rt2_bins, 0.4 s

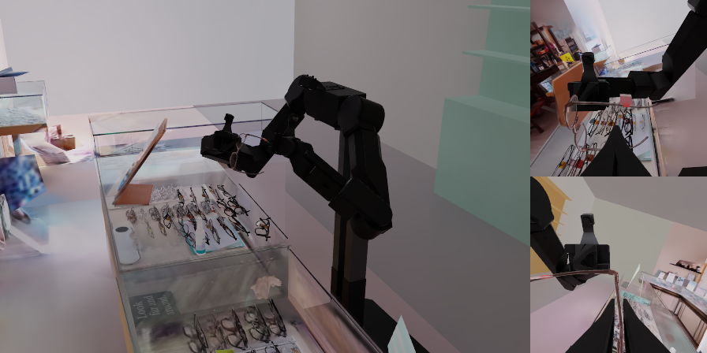R 475 -8 486, -20 93 32, 94 8 34, 8. L 385 80 496, 13 -99 -7, -94 -10 -34, 0. Base. Camera 1082 1690 1010, -36 -87 -34, -92 39 0

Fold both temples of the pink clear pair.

0 128 128 128 128 128 128 255 126 127 130 128 126 127 255 128 128 128
